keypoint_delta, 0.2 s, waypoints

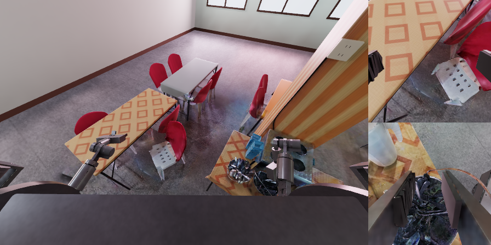R 628 894 217, 26 78 -56, -87 -6 -48, 26. L -532 863 584, 0 67 74, 100 -3 2, 96. Base. Camera 1200, 0 77 64, 100 0 0

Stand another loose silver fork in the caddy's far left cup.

R533499495459513496459513519 L500500500 B500500500
